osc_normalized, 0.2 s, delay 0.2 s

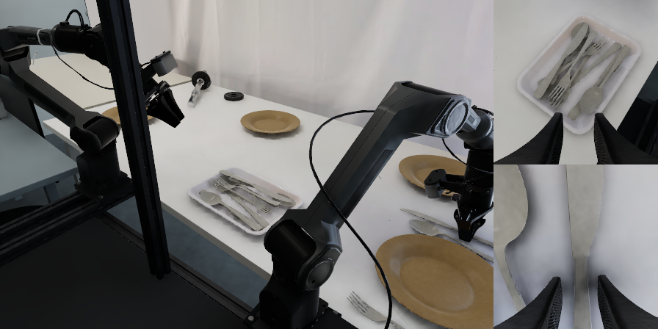R 435 -461 14, 5 -11 -99, 100 0 5, 29. L 114 128 219, 39 -56 -74, -82 -57 0, 25. Camera -320 -487 510, 65 58 -49, 67 -74 0

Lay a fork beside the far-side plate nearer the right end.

[-0.052, 0.148, 0.071, 0.030, -0.027, -0.238, 0.42, 0.000, 0.000, 0.000, 0.000, 0.000, 0.000, 0.51]
